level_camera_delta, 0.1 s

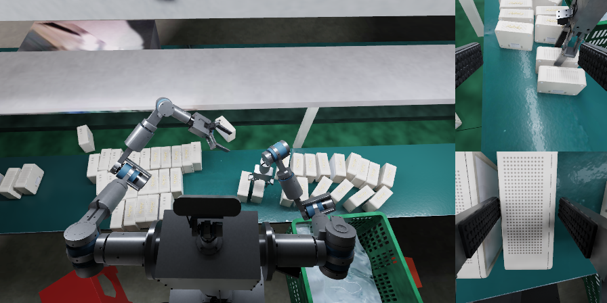R 185 1256 604, 4 99 16, 98 -1 -21, 61. L 28 1034 710, 78 62 -9, -12 0 -99, 92. Camera 1352, 1 84 54, 100 -2 0

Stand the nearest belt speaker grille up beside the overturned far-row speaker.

R495459516507494502532 L500496500500500499502
